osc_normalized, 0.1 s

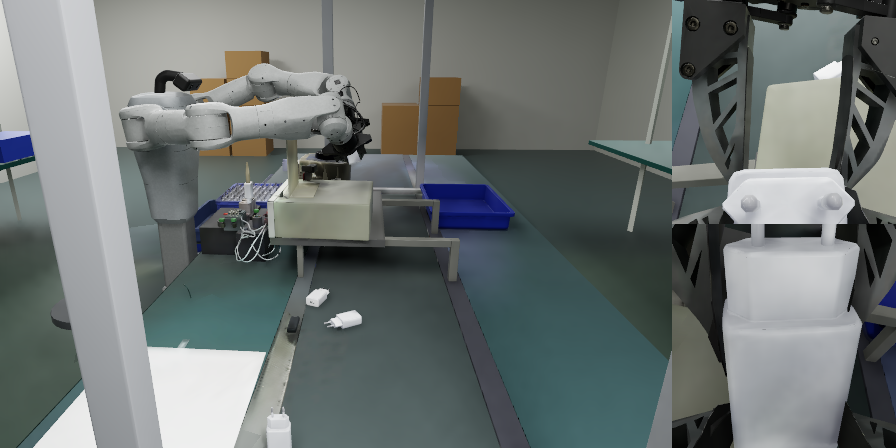R 602 -69 346, 22 77 -60, 95 -4 30, 40. L 594 -54 372, 20 -74 -64, -97 -4 -26, 38. Camera 645 -1523 624, -7 94 -32, 100 7 -1

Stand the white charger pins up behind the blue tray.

[-0.005, 0.008, 0.005, 0.007, 0.001, 0.001, 1.00, 0.008, 0.005, 0.004, 0.001, -0.007, 0.004, 1.00]
